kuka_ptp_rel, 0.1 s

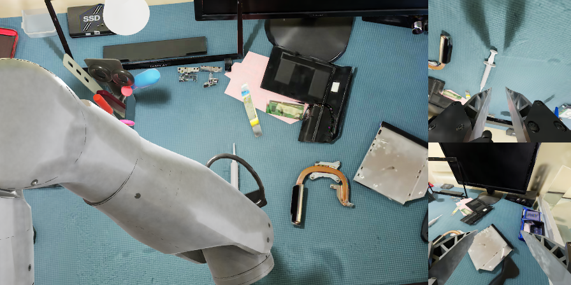R joints -15 22 -21 -111 71 0 19, 350 -400 155, 74 32 -59, 38 -93 -2, 78. L joints 159 91 -139 -122 -24 47 -37, 270 -8 93, 31 6 -95, -40 92 -8, 24. Camera 152 -7 958, 25 1 -97, 2 -100 0

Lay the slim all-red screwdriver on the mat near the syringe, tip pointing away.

L: PTP_REL {A1 -1.07, A2 -4.05, A3 -0.81, A4 -0.07, A5 -6.48, A6 2.65, A7 2.58}
L: GRIP(23.1)
